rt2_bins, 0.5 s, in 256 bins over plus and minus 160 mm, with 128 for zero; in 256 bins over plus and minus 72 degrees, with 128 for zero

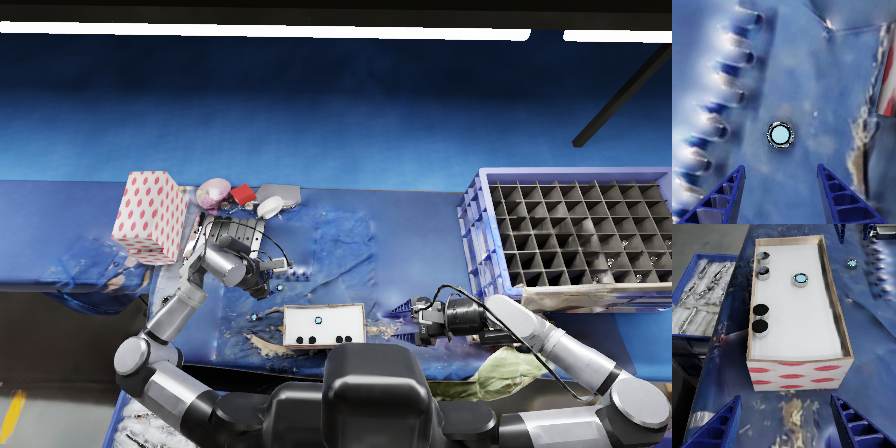R 252 -115 164, -3 85 -53, 100 4 0, 59. L 379 247 56, 9 -34 -94, -97 -26 0, 48. Camera 77 27 1132, 44 2 -90, 3 -100 -1

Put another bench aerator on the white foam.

0 128 128 128 128 128 128 113 130 119 108 129 128 129 157
